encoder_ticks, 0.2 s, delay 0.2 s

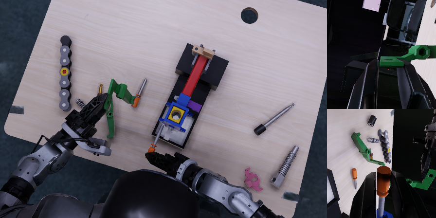R joints -31 -42 60 -20 -65 -16 18, 150 52 159, 13 85 -52, 4 51 86, 14. L joints 19 48 -4 -6 47 -25 32, 234 185 208, 92 -40 2, -7 -20 -98, 18. Camera 112 11 1082, 16 5 -99, 32 -95 0
1691,1573,2731,1820,1303,1870,2256,14,2262,2592,1997,1980,2581,1768,2408,18

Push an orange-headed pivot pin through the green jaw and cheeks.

1695,1575,2733,1816,1305,1868,2256,0,2248,2543,1931,1904,2741,1840,2387,0
